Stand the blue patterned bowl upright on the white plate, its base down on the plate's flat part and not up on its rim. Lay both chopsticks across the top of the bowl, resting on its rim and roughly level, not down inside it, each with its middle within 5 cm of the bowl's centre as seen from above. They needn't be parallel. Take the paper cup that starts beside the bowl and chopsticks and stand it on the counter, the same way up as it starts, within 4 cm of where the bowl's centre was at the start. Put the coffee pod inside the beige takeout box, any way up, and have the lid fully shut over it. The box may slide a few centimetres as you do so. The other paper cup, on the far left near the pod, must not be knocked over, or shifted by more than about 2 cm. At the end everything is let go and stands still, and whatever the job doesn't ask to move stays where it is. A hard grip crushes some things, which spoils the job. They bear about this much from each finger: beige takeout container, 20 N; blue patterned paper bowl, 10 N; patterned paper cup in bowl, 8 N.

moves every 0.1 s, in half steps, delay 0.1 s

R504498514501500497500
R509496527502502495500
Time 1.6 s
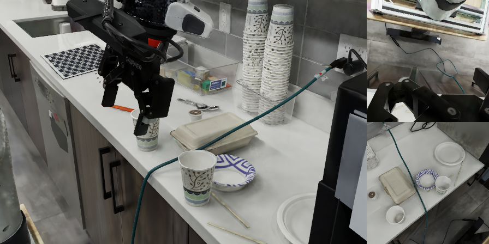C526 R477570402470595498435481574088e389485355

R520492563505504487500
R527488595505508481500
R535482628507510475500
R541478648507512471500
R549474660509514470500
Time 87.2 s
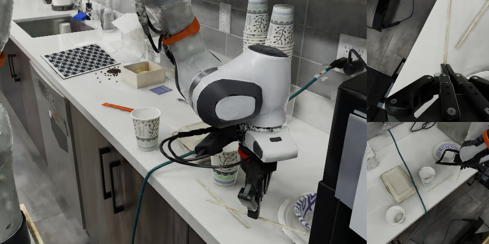C526 R538634425499600500550501587004e462484401

R567484510496456500496
R596480511494440501496
R618482511492428501496
R634494513492422501496
R642508518492418501496
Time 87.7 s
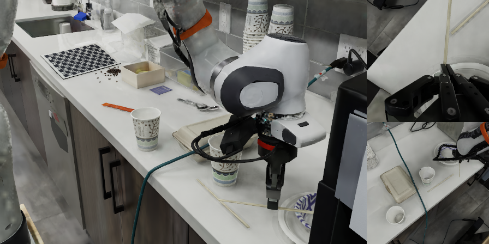C526 R550629426501600496520504598004e465487402

R645524523492418501496
R644536526493420503496
R630544525493430503496
R617546524494438502496
R587548520497456503496
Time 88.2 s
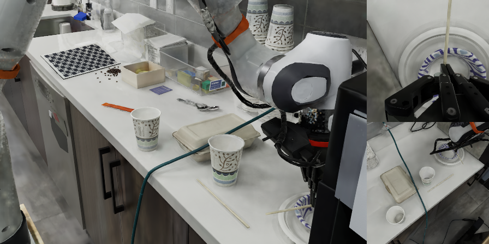C526 R572630428505599491473510596004e477496404

R562548517499470503496
R540544513501482502496
R525538513502488504496
R518530512503492503496
R515522511503494501496
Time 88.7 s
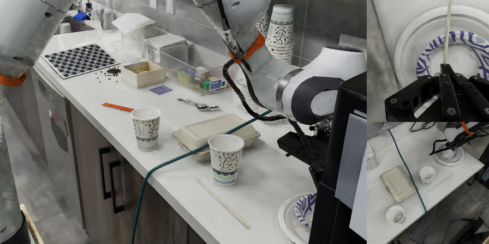C526 R580637429505599489460512591004e484504406

R515516511504494500496
R513510510504494500496
R513508510504494500515
R513508510504496500515
R513508510504496500513
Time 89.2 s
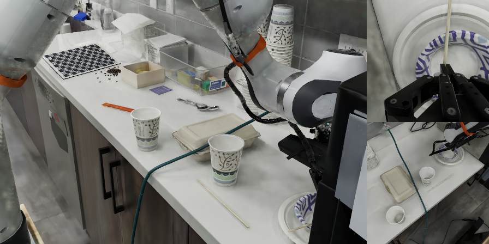C526 R581638430505599489459512590009e485505407

R512508508
R509508505
R506506504
R502502504
hold
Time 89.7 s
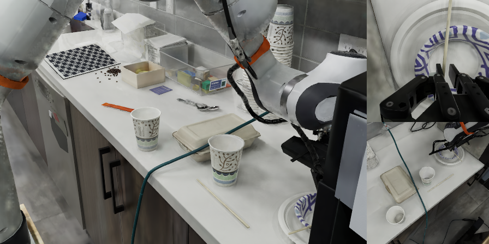C526 R582640430505599491457511590017e486507406

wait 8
R497492499
R497484499
R491464504500504500500
R483446507500510500500
R459436515503526501500
R433434522503542503500
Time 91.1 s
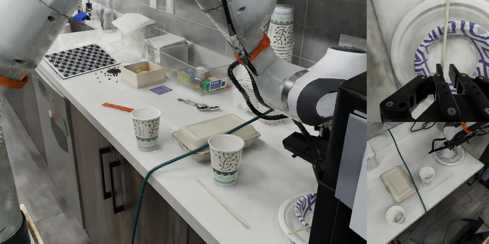C526 R583636432506599492459510591017e485505406

R398442531503560503509
R376448535503574503509
R362456537503582503507
R359458536503586503500
R360462534503586503500
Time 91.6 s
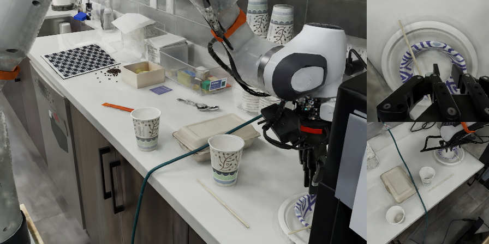C526 R569628441504600493496507600027e475496408

R364466532505586502500
R365474531507588501500
R365482531506590499500
R368490532506588499500
R371494533506588499500
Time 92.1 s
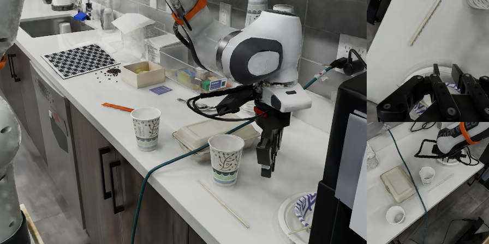C526 R547624451500600496548504588027e463488409

R383496530506582499500
R392496527506576498500
R418494516506558498500
R438494507506544498500
R461492495504528500500
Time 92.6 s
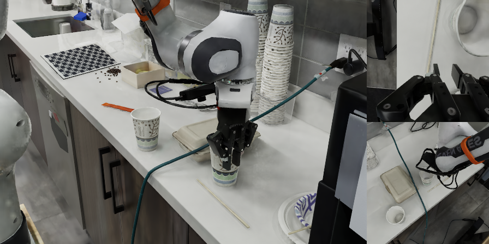C526 R528625459499600499581501559027e455484410

R478490490503518501500
R488490488502512499500
R489490489502508499500
R488492492502508499500
R488492492502506499500
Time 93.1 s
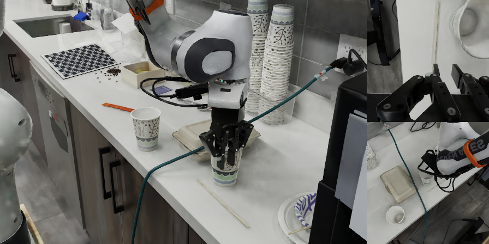C526 R526625459499600500585501552027e453483409

R489492494
R491494495
R495496498
hold
hold
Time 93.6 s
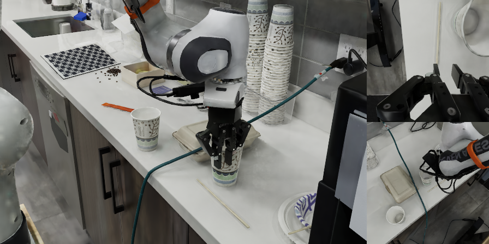C526 R524624458500600500587500550027e451482407

hold
R503502501
R503502501
R503502501
R503502501
R503502501
R503502501
R503502501
R506512498
R507522495
R511550485
R515574474
R518598466
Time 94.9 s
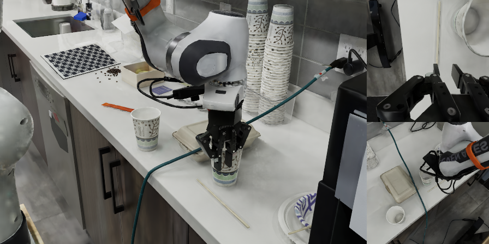C526 R524626458500600501587499549027e453483409

R521610463
R517604473
R513594484
R509572496
R509556507
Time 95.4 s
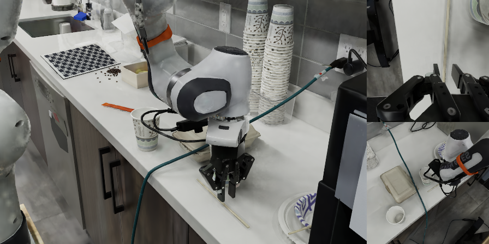C526 R526643451501600500587500549027e460490416

R509540511
R509530511
R509524511
R508520509
R508516509
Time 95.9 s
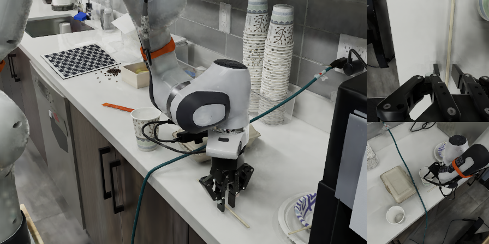C526 R527649451501600499587500549027e464493419

R506514508
R506512508
R506510508
R506510508
R506510508
R507508506
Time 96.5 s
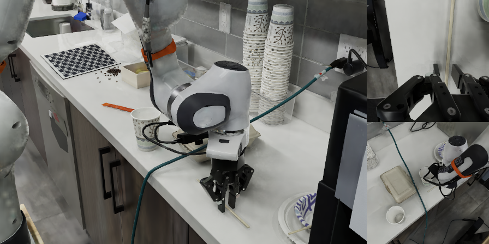C526 R527650452501600500587500549027e464494419

R505506502
R503506501
R498506501
R497506499
R497506499
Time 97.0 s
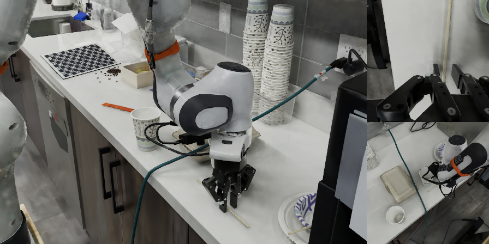C526 R528650452500600501586499550027e466495419

R497506499
R497506499
R497506499
R497504499
R497504499
R497504499
R497504499
R497502499
R497502499498502501473
R497502499498502501473
R500500500500500500477
R500500500500500500487
hold
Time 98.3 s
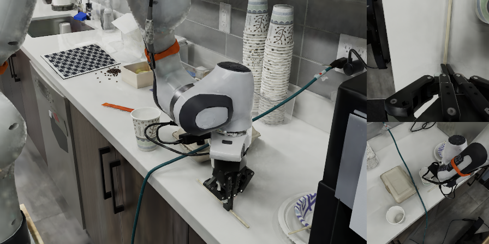C526 R528650452500600501586500550004e465494418

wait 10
R500494500
R500490500
R500468500
R500448500
R498424501
R494402496
R491404493
R485414491
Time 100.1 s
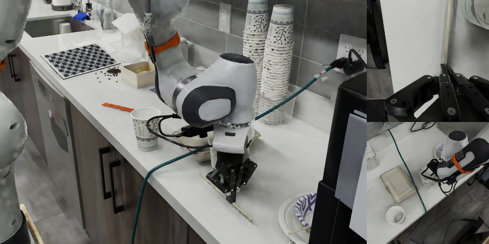C526 R530644454501600502586498551004e464492417

R481440486
R478460483
R476474480
R477478482
R477478482
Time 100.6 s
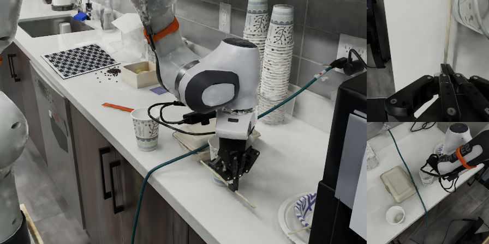C526 R530638454500600502586498551004e460488414

R481476486
R486480493
R492486497
R497494499
hold
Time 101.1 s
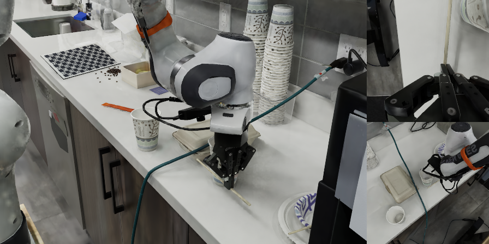C526 R527635452500600501586500550004e457486412

R504504500
R504506500
R504506500
R504506500
R504506500
R505506502
R504506500
R505506502
R505504502
R506502504
R506500504
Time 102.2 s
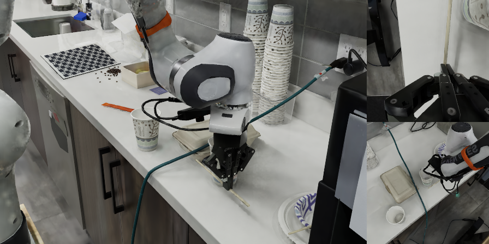C526 R527635452500600501586500550004e457486411

R506500504
R505500502
hold
hold
hold
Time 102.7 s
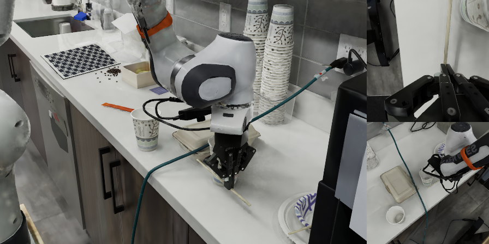C526 R528635452500600501586500550004e458486412

hold
R508498499500494500496
R516496497500486500496
R539490494498468501496
R555486492496454502496
R573480488494438502496
R587478489493426503496
R596480490492418506496
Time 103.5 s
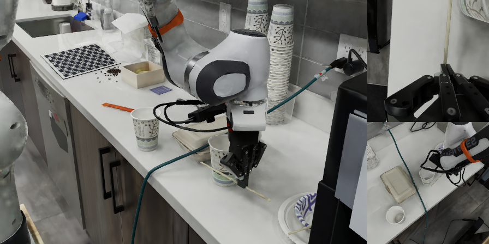C526 R537632450502600499572499570004e461488411

R601484492492416506496
R605494492492416506496
R608502493492416506496
R613512495492414506496
R618518496492414506496
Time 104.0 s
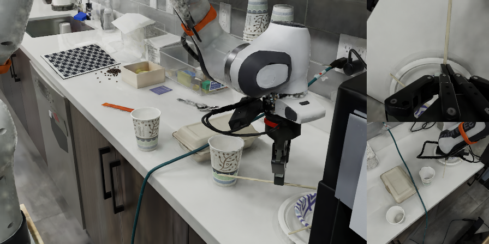C526 R557629446503600495527504596004e469493410

R620522497492414506496
R621524498492416506496
R611526500493424505496
R599528503493432505496
R571532509495450504496
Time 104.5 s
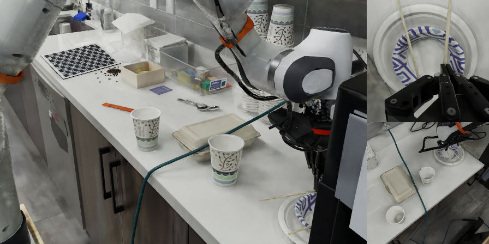C526 R579631443505599491475510596004e481503409

R547534513498466505496
R524534516500480504496
R510530518500488504496
R503522516499492503496
R500516515499494503496
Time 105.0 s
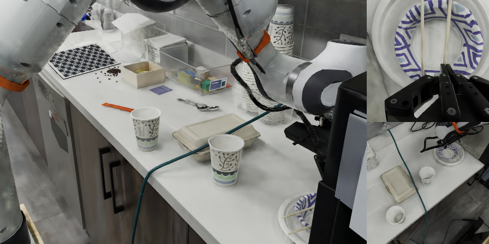C526 R586637442506599491460511591004e488511409

R499508513
R499502513
R499500513501496502514
R498500512501496502514
R498500510501498502513
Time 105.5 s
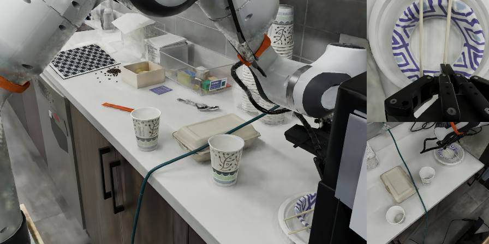C526 R587639443506599490458511590010e488512410

R498502505
hold
hold
hold
hold
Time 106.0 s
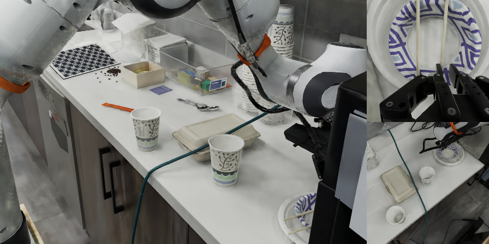C526 R587639444505599491458511590018e489513410

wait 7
R500492500
R500486500
R498466501
R496450500
R486420508501498497500
R478394514502498495500
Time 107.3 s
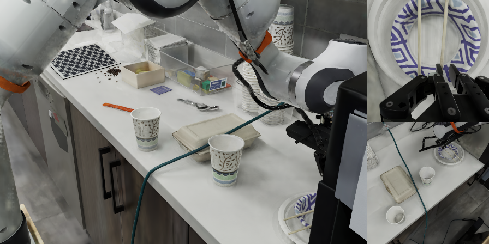C526 R588636444505599491458511590018e488511409

R460372524503498492540
R443360529502498490540
R430366530502500488540
R427378527502502488540
R433410516501502491540
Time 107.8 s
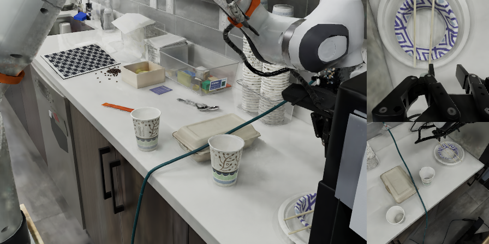C526 R586614452512599494456511589045e480501408

R443438505499504494538
R457468492500504496529
R469486487499506498519
R477496486499506498510
R479498487
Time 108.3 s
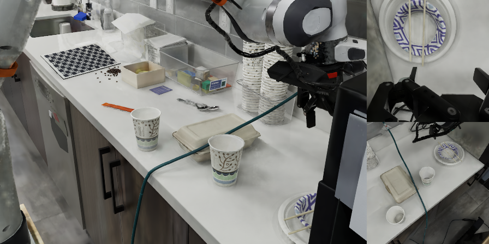C526 R580604455515599494455512589088e473493406

R482496488
R483494490
R486492493
R491494495
R495496498
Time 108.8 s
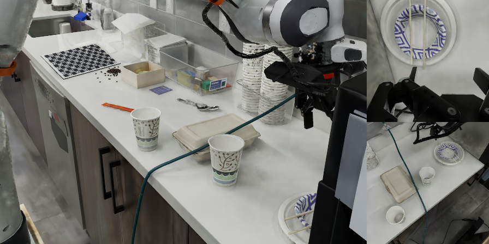C526 R578604453515599493457513590088e471492406

hold
hold
R504504500
R505502502
R505502502
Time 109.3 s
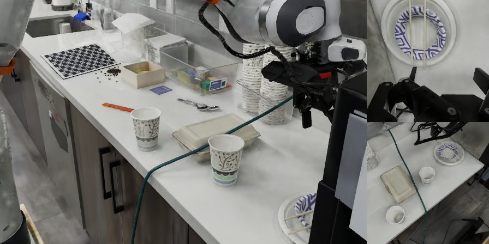C526 R577604453516599494458513590088e470491406

R503502503
R503502503
R503502503
R503502503
R503502503
R503502503
R503502503
R505502502
R505502502
R505502502
R505502502
R503502503
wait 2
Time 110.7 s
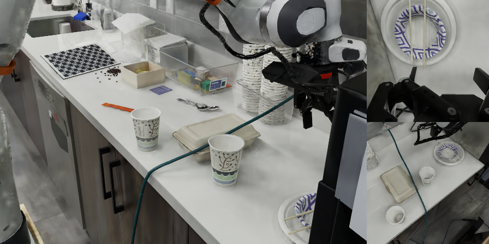C526 R578604453516598494458513590088e470491406

done
